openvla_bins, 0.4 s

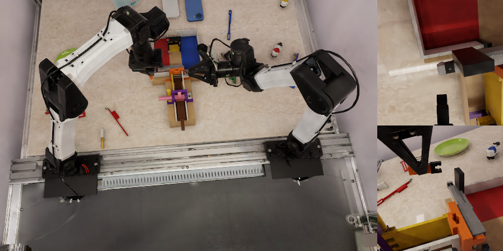R 12 -188 881, -97 2 25, 12 -85 51, 17. L -129 -182 867, 7 33 94, 100 -1 -7, 7. Camera 912, 0 -28 -96

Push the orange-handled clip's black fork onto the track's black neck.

128 128 128 128 128 128 45 140 139 129 129 124 118 0
